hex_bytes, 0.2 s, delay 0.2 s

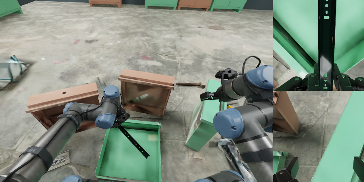R 403 495 440, 3 88 48, 100 -2 -3, 87. L -106 739 434, 0 100 3, -72 2 -70, 25. Camera 927, 2 71 71, 100 -3 0

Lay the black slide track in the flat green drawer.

8008008008008008000088F8852A27800800800FFF
